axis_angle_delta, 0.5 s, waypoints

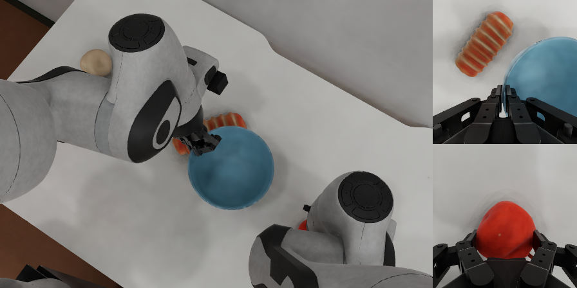R 387 -90 41, 0 1 -100, -99 -17 0, 69. L 391 173 135, 0 -22 -98, 0 -98 22, 5. Camera 162 -17 1010, 27 17 -95, 54 -84 0

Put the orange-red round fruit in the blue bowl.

right position: 0.3 0.5 9.6; rotation: 0.97 0.16 0.21 3.6; gripper: 2.9
left position: 0.0 0.0 0.0; gripper: 0.0
